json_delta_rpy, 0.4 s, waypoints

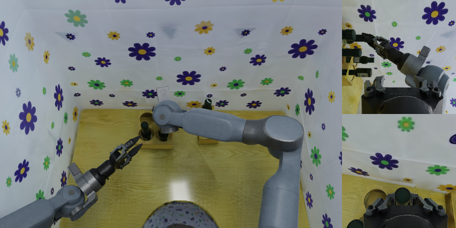R 623 54 153, 56 9 -82, 17 -98 1, 32. L 413 129 280, 69 -72 0, 0 0 100, 65. Camera 9 7 1182, 50 1 -87, 0 -100 -1

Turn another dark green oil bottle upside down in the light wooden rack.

{"right": {"position": {"x": -5.8, "y": -4.4, "z": 133.9}, "rotation": {"roll": 11.3, "pitch": 0.4, "yaw": -0.6}, "grip": 0.00}, "left": {"position": {"x": -0.2, "y": -0.1, "z": 0.0}, "grip": 0.64}}
